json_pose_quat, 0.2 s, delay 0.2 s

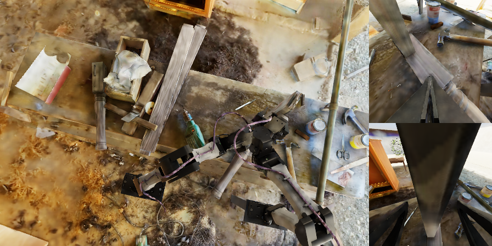R 407 -202 260, 89 -39 -23, -40 -92 3, 88. L 323 -159 71, 35 -74 -58, -90 -44 3, 0. Camera 97 123 1138, 22 5 -97, 21 -98 0
{"right": {"position": [0.407, -0.202, 0.260], "rotation": [0.138, 0.770, -0.150, 0.604], "gripper": 0.088}, "left": {"position": [0.323, -0.159, 0.071], "rotation": [0.253, 0.758, -0.463, 0.382], "gripper": 0.000}}

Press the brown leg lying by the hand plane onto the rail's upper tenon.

{"right": {"position": [0.393, -0.197, 0.304], "rotation": [0.133, 0.760, -0.165, 0.614], "gripper": 0.090}, "left": {"position": [0.334, -0.131, 0.119], "rotation": [0.265, 0.743, -0.458, 0.410]}}
